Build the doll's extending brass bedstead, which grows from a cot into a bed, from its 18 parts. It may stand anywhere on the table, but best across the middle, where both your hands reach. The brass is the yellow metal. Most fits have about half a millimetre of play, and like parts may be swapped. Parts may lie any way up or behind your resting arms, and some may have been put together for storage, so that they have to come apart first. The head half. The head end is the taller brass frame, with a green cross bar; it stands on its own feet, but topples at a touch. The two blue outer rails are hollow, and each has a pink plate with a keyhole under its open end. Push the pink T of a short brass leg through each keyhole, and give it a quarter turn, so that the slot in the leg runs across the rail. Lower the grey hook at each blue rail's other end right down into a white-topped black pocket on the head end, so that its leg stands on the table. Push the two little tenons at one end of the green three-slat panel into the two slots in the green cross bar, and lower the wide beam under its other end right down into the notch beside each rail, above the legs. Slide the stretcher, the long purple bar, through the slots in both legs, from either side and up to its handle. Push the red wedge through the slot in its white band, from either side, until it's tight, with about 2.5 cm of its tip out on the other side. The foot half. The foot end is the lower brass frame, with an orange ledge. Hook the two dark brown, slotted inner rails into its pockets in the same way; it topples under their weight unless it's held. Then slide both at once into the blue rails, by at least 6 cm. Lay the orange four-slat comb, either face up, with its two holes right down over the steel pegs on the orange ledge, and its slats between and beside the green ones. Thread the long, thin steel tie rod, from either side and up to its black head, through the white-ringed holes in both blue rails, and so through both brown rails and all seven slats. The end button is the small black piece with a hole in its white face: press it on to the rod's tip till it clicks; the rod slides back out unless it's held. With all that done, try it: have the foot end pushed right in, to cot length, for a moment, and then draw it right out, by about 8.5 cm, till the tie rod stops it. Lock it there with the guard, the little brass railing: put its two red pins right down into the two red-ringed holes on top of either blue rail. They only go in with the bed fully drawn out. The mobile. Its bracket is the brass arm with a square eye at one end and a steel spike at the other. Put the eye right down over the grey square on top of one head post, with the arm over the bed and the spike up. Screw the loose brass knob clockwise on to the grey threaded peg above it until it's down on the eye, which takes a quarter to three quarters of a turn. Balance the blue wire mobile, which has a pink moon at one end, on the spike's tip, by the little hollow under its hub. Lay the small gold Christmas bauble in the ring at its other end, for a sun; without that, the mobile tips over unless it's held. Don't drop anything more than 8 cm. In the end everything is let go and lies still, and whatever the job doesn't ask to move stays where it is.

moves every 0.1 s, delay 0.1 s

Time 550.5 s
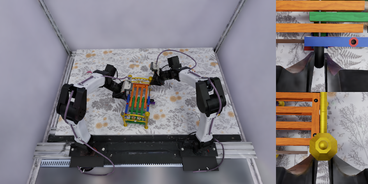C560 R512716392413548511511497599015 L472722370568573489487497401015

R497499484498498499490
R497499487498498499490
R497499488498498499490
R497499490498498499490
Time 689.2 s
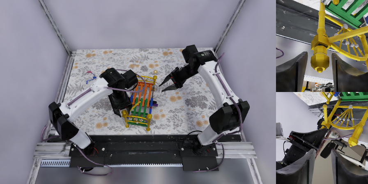C560 R521669354434575499556549433025 L475689329502600499591499540038

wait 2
L500500500500499500494
L500500500500499500494
L500500500500499500489
L500500501500499500489
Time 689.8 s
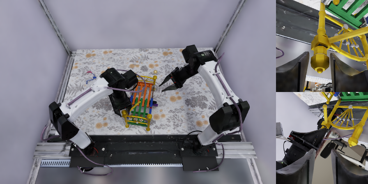C560 R521669354434575499556549433025 L475689329502600498591499540029

L500500500500500500489
L500500500500500500489
L500500500500500500489
L500500500500500500494
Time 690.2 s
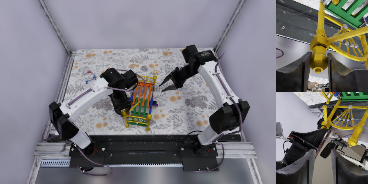C560 R521669354434575499556549433025 L475689329502600498591498540025

L500500500500500500494
L500500500500500500494
L500500500500500500504
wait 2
L500500500500500500514
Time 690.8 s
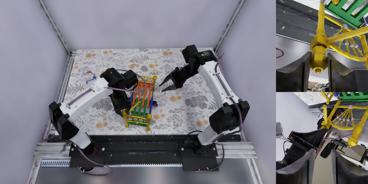C560 R521669354434575499556549433025 L475689329502600498591498540025

L500500500500500500514
L500501500500502500512
L501502501500504500500
L501503501500511500500
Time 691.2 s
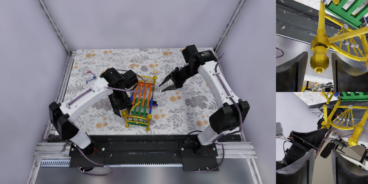C560 R521669354434575499556549433025 L475689329502600498592499540038

L501503501501518500500
L502502501501523500500
L503500501501527499500
L504499503502529499500
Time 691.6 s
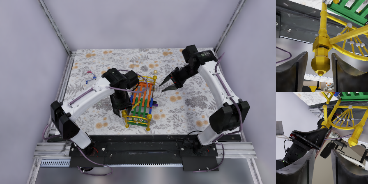C560 R521669354434575499556549433025 L474691328500600496598501522038

L504498504502530498500
L505495505503530497500
L506493506504530496500
L507493506504531495500
